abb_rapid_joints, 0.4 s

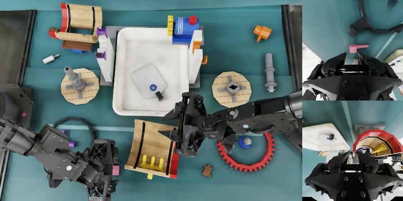R joints 9 4 37 -58 12 -110, -31 -24 106, 10 69 -72, -99 15 1, 27. L joints -26 12 32 12 32 145, -146 111 23, 0 -27 -96, 100 -1 0, 43. Camera -176 0 785, 30 2 -95, 3 -100 -1
T_ROB_R: MoveAbsJ [9.2,3.6,37.3,-58.5,12.3,-109.6], vmax, fine, tool0;
T_ROB_R: g_MoveTo 26.6;
T_ROB_L: MoveAbsJ [-25.7,12.2,32.5,12.2,32.3,144.9], vmax, fine, tool0;
T_ROB_L: g_MoveTo 43.2;

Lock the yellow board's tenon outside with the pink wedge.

T_ROB_R: MoveAbsJ [8.8,5.7,35.3,-62.6,11.6,-105.4], vmax, fine, tool0;
T_ROB_R: g_MoveTo 26.4;
T_ROB_L: MoveAbsJ [-25.1,14.1,32.3,13.1,30.5,143.8], vmax, fine, tool0;
T_ROB_L: g_MoveTo 44.4;
